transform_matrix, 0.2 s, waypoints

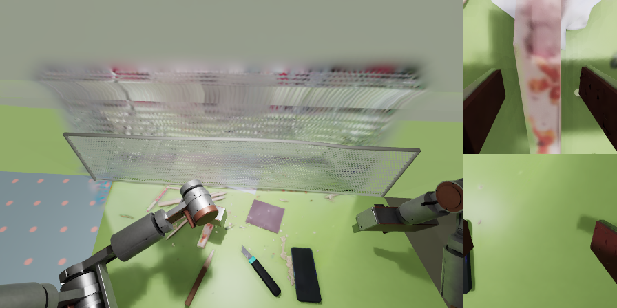R 382 -426 164, 25 1 -97, -1 -100 -1, 84. L 474 93 33, 20 -6 -98, -33 -95 0, 53. Base. Camera 61 -1 814, 71 1 -71, 1 -100 -1
right matrix: 0.968 -0.010 0.252 0.382 -0.013 -1.000 0.012 -0.426 0.252 -0.015 -0.968 0.164; gripper: 0.084
left matrix: 0.925 -0.326 0.195 0.474 -0.320 -0.945 -0.064 0.093 0.205 -0.003 -0.979 0.033; gripper: 0.053
base: 0.000 0.000 0.000

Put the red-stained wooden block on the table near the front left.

left matrix: 0.925 -0.326 0.195 0.474 -0.320 -0.945 -0.063 0.094 0.205 -0.004 -0.979 0.026; gripper: 0.052
base: 0.000 0.000 0.001
